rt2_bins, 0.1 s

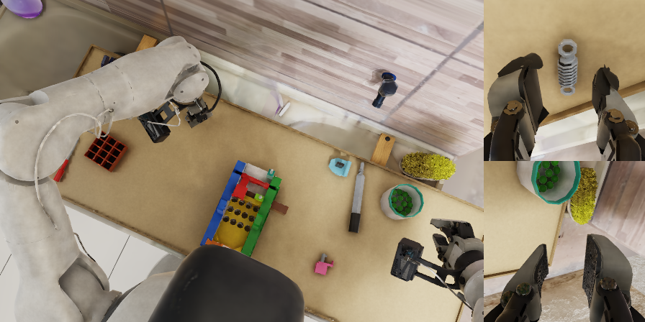R 388 -329 208, 50 26 -82, 79 25 56, 30. L 453 242 48, -1 0 -100, 54 84 0, 39. Camera 189 1 1060, 19 8 -98, 40 -91 0

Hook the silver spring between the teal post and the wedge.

0 128 128 128 128 128 128 191 128 128 126 128 128 128 170
